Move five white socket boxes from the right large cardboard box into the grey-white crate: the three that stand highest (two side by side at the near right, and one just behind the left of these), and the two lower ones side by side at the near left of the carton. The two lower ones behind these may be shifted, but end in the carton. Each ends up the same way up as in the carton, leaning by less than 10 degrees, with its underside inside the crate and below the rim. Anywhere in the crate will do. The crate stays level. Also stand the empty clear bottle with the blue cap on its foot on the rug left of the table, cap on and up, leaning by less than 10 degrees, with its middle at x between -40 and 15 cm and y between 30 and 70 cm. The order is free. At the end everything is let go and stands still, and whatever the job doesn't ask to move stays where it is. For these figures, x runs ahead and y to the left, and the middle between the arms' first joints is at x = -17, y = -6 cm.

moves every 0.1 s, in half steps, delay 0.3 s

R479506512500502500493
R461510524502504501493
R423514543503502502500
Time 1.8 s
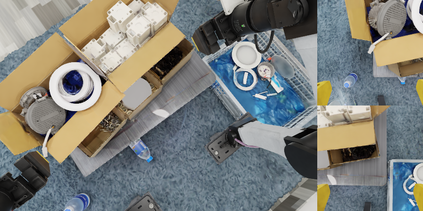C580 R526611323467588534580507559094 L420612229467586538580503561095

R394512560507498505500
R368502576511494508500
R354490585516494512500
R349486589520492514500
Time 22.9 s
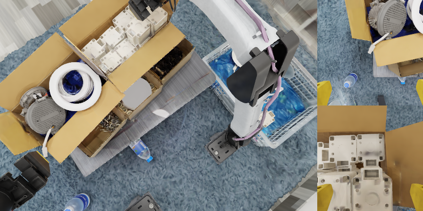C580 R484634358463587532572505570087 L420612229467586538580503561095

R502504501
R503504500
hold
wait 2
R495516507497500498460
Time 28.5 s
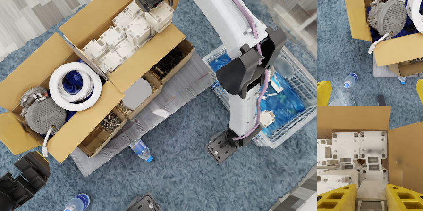C580 R484631357466590528571505570032 L420612229467586538580503561095

R633506506509558509490
R623526521510562510490
R621544529515570510490
R622548539519576511490
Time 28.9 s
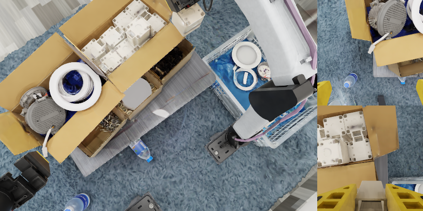C580 R505618348470589535582505557032 L420612229467586538580503561095

R621558547523584509490
R622564552526588508490
R619578557527590507490
R618586559528592505490
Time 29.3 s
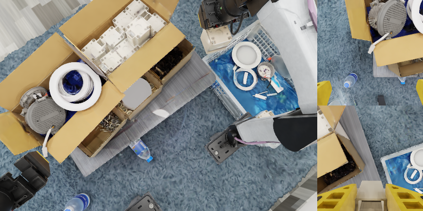C580 R534630341487592536597505523032 L420612229467586538580503561095

R613594562529592504490
R609600565529592504490
R605606567529590501490
R601616569528588498490
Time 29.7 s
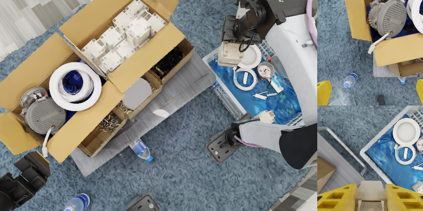C580 R558647338505594535598502481032 L420612229467586538580503561095

R591628569527578497490
R583632566525570496490
R568620567528558495490
R556610569529550494490
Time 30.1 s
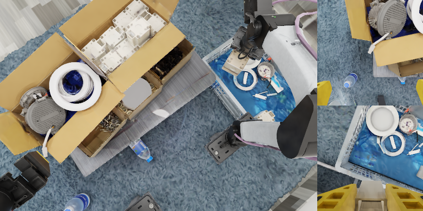C580 R576667336521594528582499442032 L420612229467586538580503561095

R539598567529536494490
R529590562528524495490
R521584557526516494490
R519584553526512494490
